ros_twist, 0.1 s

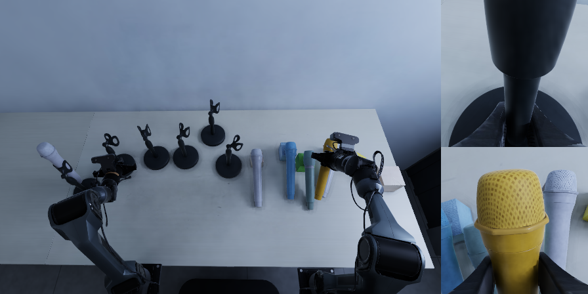R 407 -358 159, 54 1 -84, -20 -97 -14, 36. L 435 466 59, 82 19 -53, 22 -98 -1, 16. Camera 4 1 967, 48 4 -87, 2 -100 -3

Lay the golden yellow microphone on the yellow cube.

right_twist: {linear: {x: 0.003, y: -0.138, z: -0.061}, angular: {x: -0.02, y: 0.26, z: -0.18}}
right_gripper: {position: 0.000}
left_twist: {linear: {x: -0.013, y: -0.007, z: -0.055}, angular: {x: -0.04, y: 0.09, z: 0.01}}
left_gripper: {position: 0.000}
